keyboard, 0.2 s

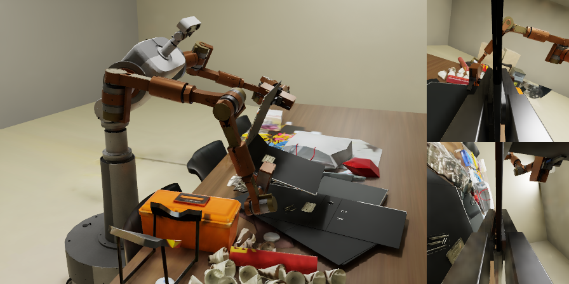R 207 690 1540, 33 0 94, 23 -97 -8, 2. L 234 474 1772, -34 0 -94, -88 -36 32, 2. Base. Camera 902, 0 34 94, 100 0 0

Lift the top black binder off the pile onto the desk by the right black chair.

R> a6 r11 w3 k2 l5 x2 L> a3 r2 w1 i1 j2 x2
